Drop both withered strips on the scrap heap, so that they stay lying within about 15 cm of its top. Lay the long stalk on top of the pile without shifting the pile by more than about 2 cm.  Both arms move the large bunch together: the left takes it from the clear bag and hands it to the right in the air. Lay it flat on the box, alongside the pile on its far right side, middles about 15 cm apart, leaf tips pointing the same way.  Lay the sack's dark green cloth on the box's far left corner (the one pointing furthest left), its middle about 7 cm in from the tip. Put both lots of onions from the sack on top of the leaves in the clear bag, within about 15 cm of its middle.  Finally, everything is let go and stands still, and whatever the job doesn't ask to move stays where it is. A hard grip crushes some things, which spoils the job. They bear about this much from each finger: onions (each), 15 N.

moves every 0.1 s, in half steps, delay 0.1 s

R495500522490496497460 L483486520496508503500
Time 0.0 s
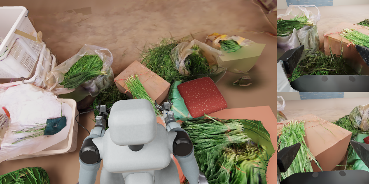C560 R542781401483531593598500518102e580751245 L433774395507524597600502493102e418753233

R492502545481492492460 L467474538493514507500
R488486581475488487460 L439446567494520515500
R483486601468484484460 L429444580490528517500
R481482619464482483460e737402808 L408444591490528519500
R487492621459478475472e721308842 L400456590488528519500
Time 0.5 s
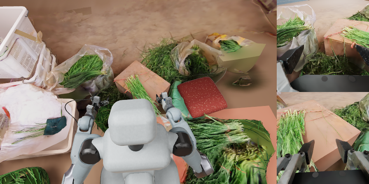C560 R538782416477553581596499528040e593756274 L423766408523535591596508472102e398753250

R496510627447478469487e651244854 L392472587488528519500e354412621
R526510644443480460500e575192846 L386484586486526518500e368390616
R551526652437484456500e503154827 L385498582484526518500
R580534667432486451500e426112817 L384496584484526518500
R609550677430490445500e345098801 L381496584484524518500
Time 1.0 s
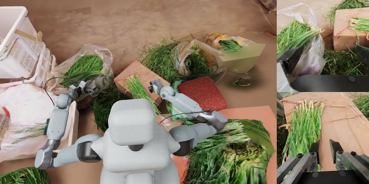C560 R516786431464575555586504551020e614727330 L400760429541551576581517444102e368733282

R639556693431492439500e259112780 L380492586486524516500
R676536706446498435500e229154730 L384490584486524514500
R707502728464504435500e209210681 L388488585486524514500
R500500500500500500500 L500500500500500500500
R500500500500500500500 L500500500500500500500
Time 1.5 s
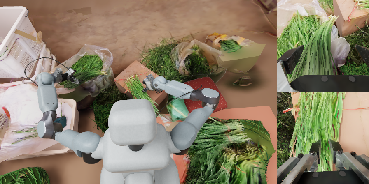C560 R505799430461588529578514561019e605706356 L376758447549564559564520426102e367721318

L504520484493512509500
L498492514
L494500501
hold
hold
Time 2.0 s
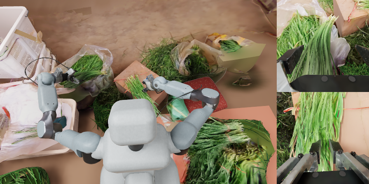C560 R505799429461588529578514562019e604702358 L376760446549566557561520424102e368719321

hold
R505478505499500496500 L478496515498504502500
R509456509495502491500 L458492529496506503500
R517444524496500485500e468380542 L449488538496504501500
R526446532496500483500e455366541 L447490536496502501500
R546466548496502483500 L467494522
R555486557496502483500 L489496509e502476514
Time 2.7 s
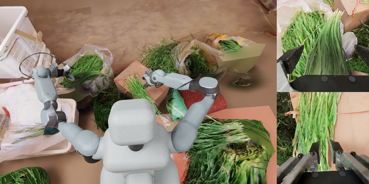C560 R509789433469592523579511560019e597683364 L367758453550569552557520420102e372713334

R554498551496502485500e438420526 L498504500e494484499
R552498553496502485500e428426525 L496504498
R559502558496502483500 L496502498
R557502558496502485500
R546514552497504490500e435480522
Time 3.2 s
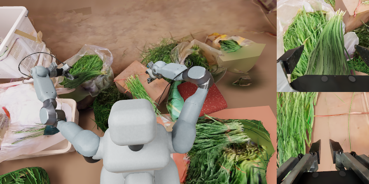C560 R520789445481597518580505559019e582667371 L366758453549569552558519420102e372710335

R538522547499502492500e445498521
R533526539499500494500
R528526530499502494500 Le496486499
R516518516e464502512 Le494484499
R507518509e461496509 L496502498
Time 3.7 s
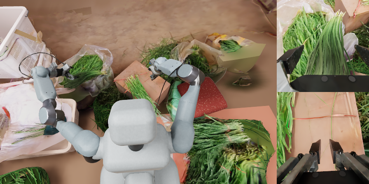C560 R528794454487598516581501558019e571667375 L366758453550569552558519420102e372709335

R511516511
R511514511
R505518507
R503518504e471504506
R503516504e467502508
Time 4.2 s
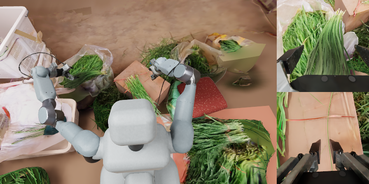C560 R529797457487598517581501558019e565668377 L366758453550569552557519420102e371709334

R509514507 Le498484502
R507508509 Le496484501
R502508500 L496504498
R498506498
R498504498
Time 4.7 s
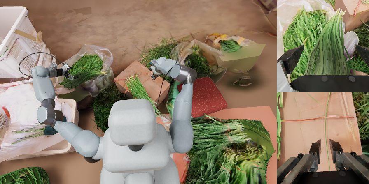C560 R531799458488598517581500558019e562668378 L366758453549570552557519420102e370707334

R499504496
R499504496
R499504496
R499504496
hold
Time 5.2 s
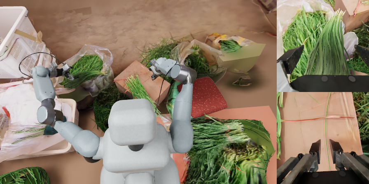C560 R530799458488598517581500558019e561669378 L366758453550569552557519420102e370707334

hold
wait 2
R503520506
R506538515
R504534513
R503518510
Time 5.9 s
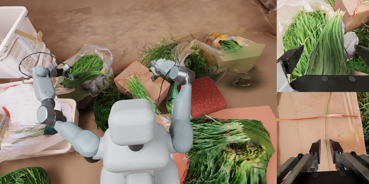C560 R531804459488598516581501558019e561673379 L366758453550569552557519420102e370707334

R501508510
R501508506
R499506504e483504504
R499508504e481504504
R500508502
